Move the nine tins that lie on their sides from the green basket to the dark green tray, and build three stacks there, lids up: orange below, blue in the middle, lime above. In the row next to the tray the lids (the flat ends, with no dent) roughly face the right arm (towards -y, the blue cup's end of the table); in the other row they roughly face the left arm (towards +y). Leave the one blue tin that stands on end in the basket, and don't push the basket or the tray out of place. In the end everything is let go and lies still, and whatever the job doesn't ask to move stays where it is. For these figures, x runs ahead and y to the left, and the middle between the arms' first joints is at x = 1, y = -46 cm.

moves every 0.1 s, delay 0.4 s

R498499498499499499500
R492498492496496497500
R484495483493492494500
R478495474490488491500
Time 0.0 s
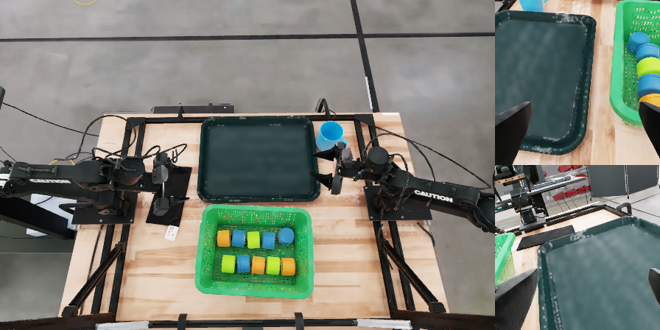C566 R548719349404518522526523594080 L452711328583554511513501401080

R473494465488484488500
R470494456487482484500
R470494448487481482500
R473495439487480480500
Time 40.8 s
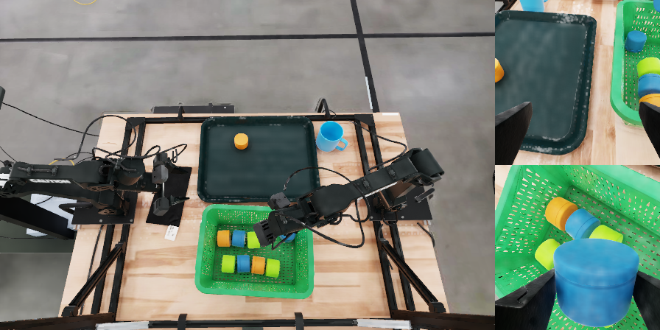C566 R510717296450586500577545545051 L452711328583554512513501401080

R484509547510491500490
R485510552511491500490
R487511556512491499490
R489511559512491499490
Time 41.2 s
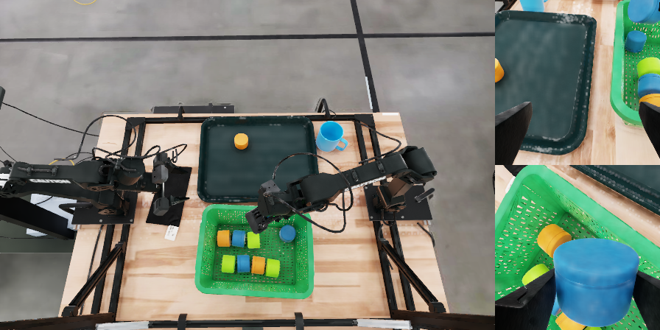C566 R505719306449586504574541554051 L452711328583554512513501401080

R492510560512491498490
R495510560512491498490
R499510559512492498490
R502510556512492498490
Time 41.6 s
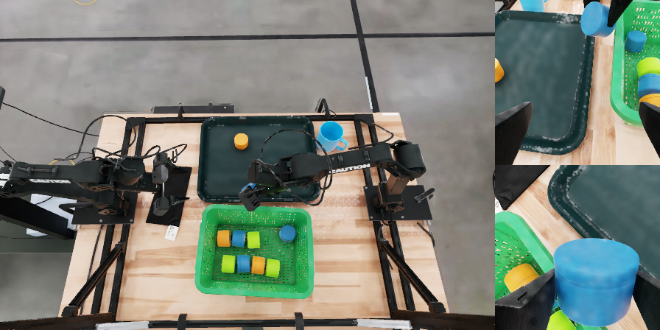C566 R499723326449585509566532568051 L452711328583554512513501401080

R505510552511492497490
R507510547510493497490
R507507540509494498490
R507505534507495498490
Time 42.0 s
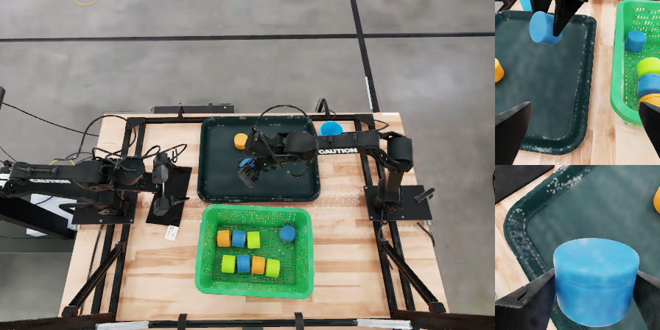C566 R496728353449584517556517581051 L452711328583554512513501401080

R506505524505496498490
R503502514503498499490
R501502505
hold
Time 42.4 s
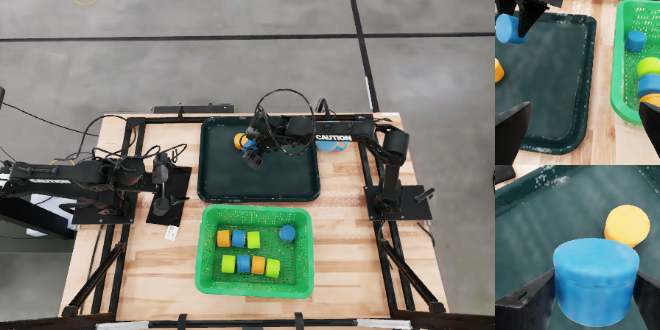C566 R499731371450583523549505587051 L452711328583554512513501401080

hold
hold
hold
hold
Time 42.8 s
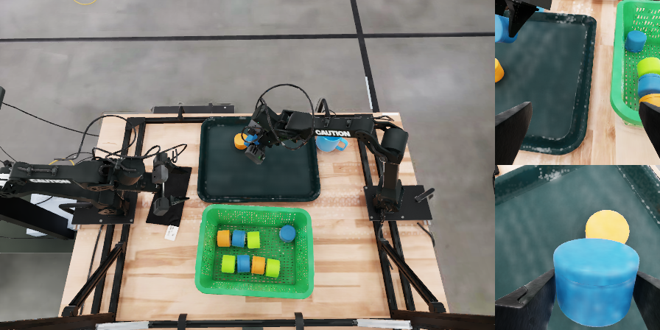C566 R500732376450583525546501589051 L452711328583554512513501401080

hold
R495500505504500507490
R491501509507500514490
R489502511509500518490
R489500512510500519490
R490502510510500519490
R490501511510500519490
R490503512510500518490
R490503511510500518490
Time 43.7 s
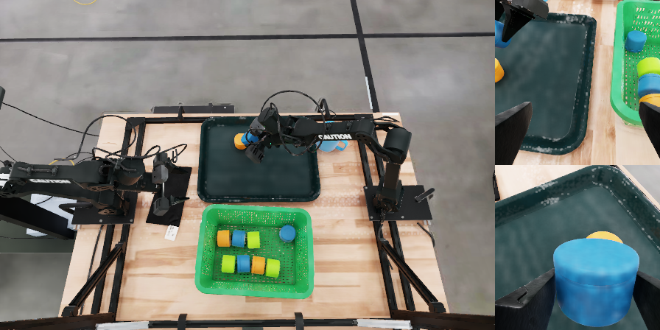C566 R497733379436570532546502589051 L452711328583554512513501401080

R491504510510500518490
R491504509510500518490
R492505509510500519490
R493507509510500519490
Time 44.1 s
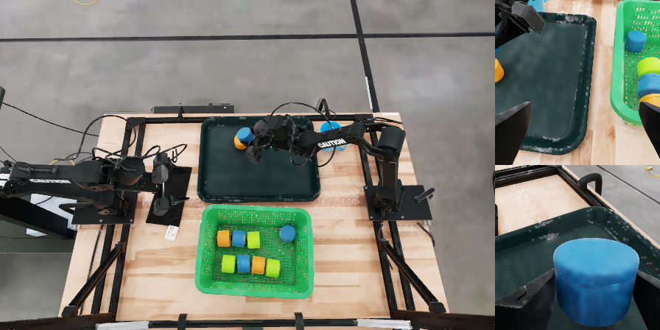C566 R493734384421546540546502589051 L452711328583554512513501401080

R494509506507499513490
R496510504504500508490
R498510502502500503490
R500509502
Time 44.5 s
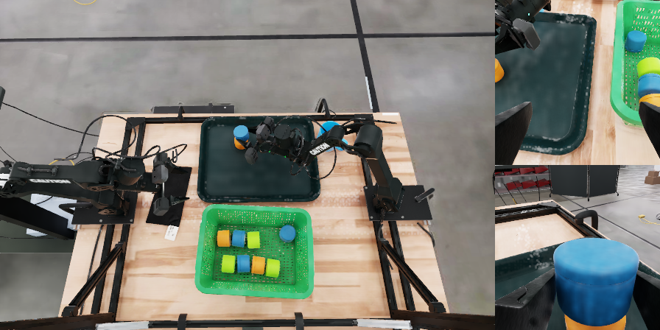C566 R489736387413522544546501589051 L452711328583554512513501401080

R500506500
R499505500
R500502501500500501514
R500501501500500500512
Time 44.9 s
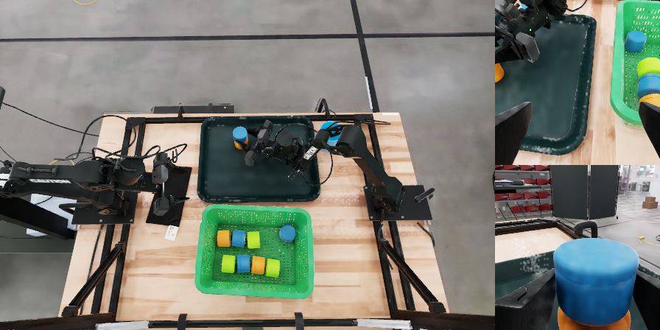C566 R488741389411507545545501589051 L452711328583554512513501401080

R500502500499500500509
hold
hold
hold
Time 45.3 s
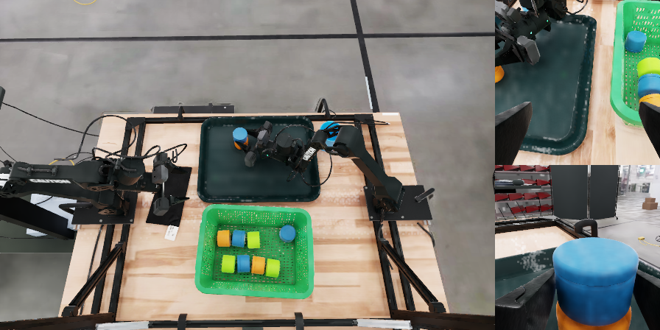C566 R488743389411507545545501589052 L452711328583554512513501401080

R500494500500500498500
R500487500499500497500
R500491500
R502493499496500492500
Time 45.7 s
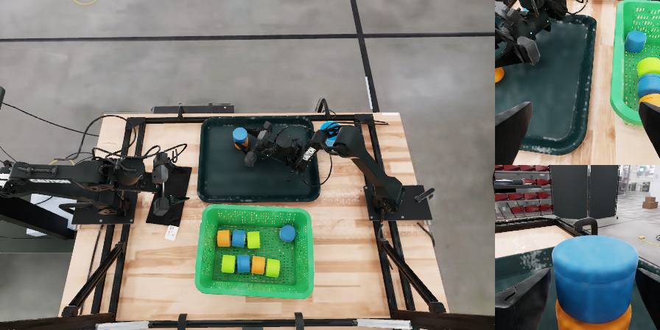C566 R488743389411507545545502589061 L452711328583554512513501401080

R502490498492500486500
R502492499494500489500
R503493499494500489500
R504489498493500486500
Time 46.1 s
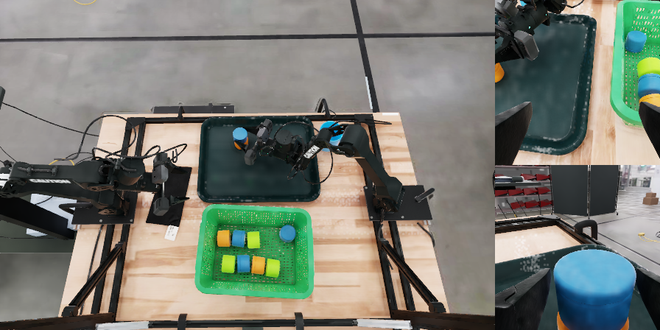C566 R488739389411511545545501589061 L452711328583554512513501401080

R503491498495500490500
R505494498494500489500
R507492496492500486500
R505492498494500490500
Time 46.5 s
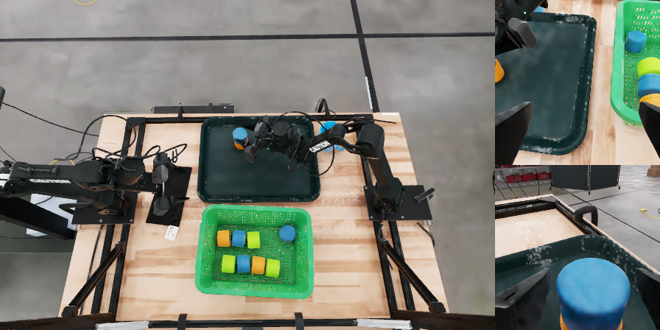C566 R489736388415530543545502589061 L452711328583554512513501401080

R502497499498500497500
R499498501
hold
hold
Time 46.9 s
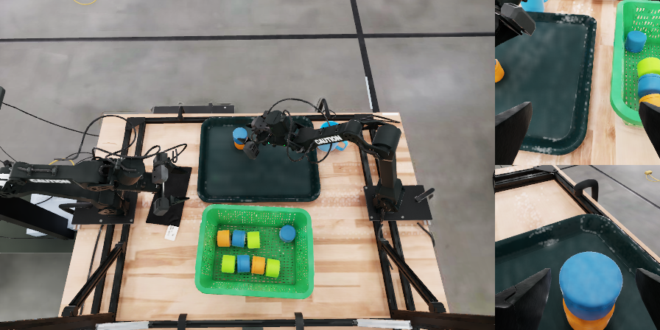C566 R491733387422549539546502589061 L452711328583554512513501401080

R499499499501500499500
R498500496502498498500
R495500492503496496500
R492501486505493493500
R491501482508492491500
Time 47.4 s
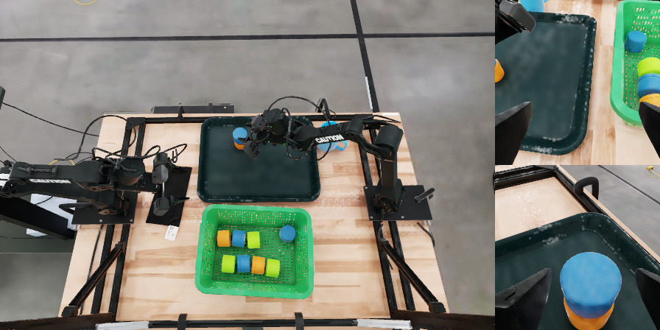C566 R491732387422550538545502589061 L452711328583554512513501401080

R489501477510490489500
R488501474511487487500
R487499470512485486500
R489500466513483485500
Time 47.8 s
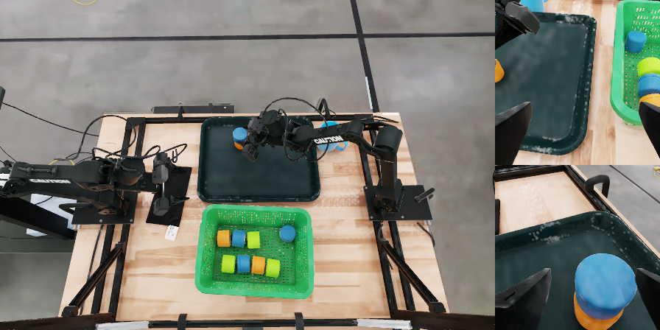C566 R489732383423553536539495592061 L452711328583554512513501401080

R490499462515481484500
R490497459517479484500
R492496457518477484500
R495495455518475483500
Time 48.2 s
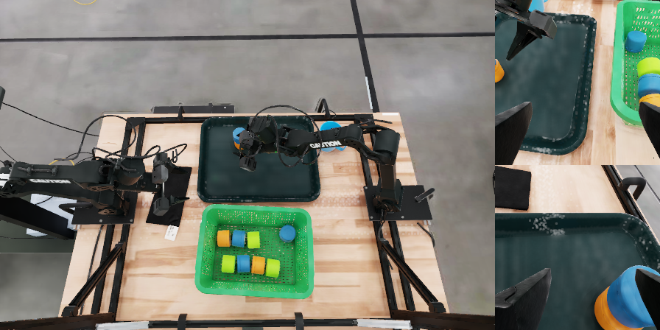C566 R485732372427561530518475595061 L452711328583554512513501401080

R498494453519474482500
R502493451520472482500
R505492450520470483500
R508492450520469483500
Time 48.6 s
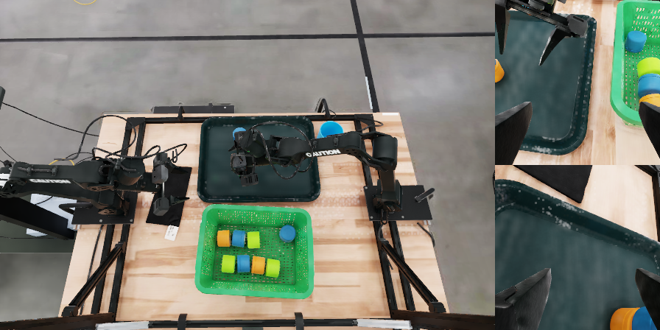C566 R481731356433570523481454587061 L452711328583554512513501401080

R511490451520469484500
R515488453520468484500
R518488455520467484500
R521487457519467485500
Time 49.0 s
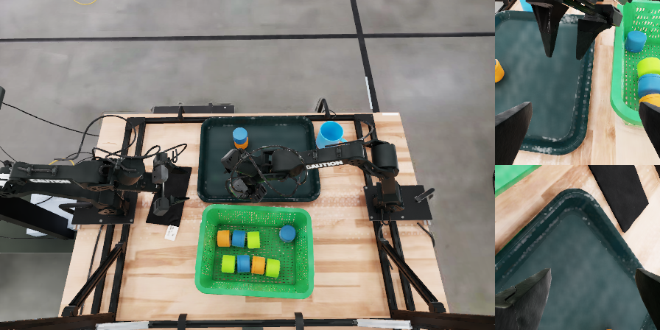C566 R483728336442580517439444556061 L452711328583554512513501401080

R523486460518468486500
R525486462517468487500
R526485466517469487500
R526485469516470488500
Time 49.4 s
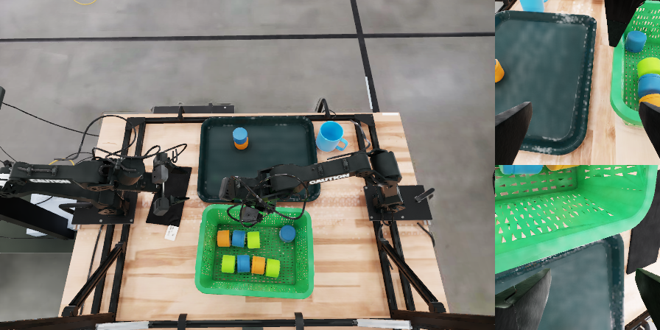C566 R489723318453587515413452507061 L452711328583554512513501401080

R526486473515471488500
R525486476513473489500
R523487480512475491500
R522488484511478492500
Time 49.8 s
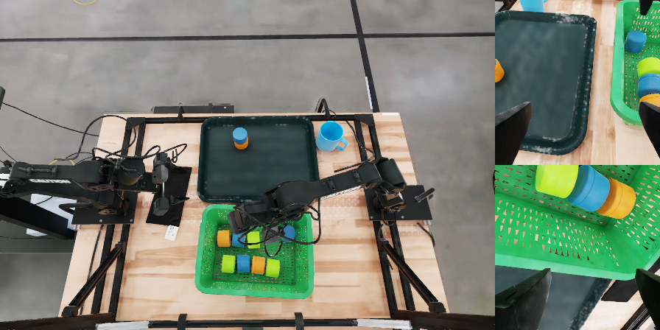C566 R498718305462591516412469464061 L452711328583554512513501401080

R519489486509480493500
R517490489508483494500
R514493492506487495500
R510494494504491496500
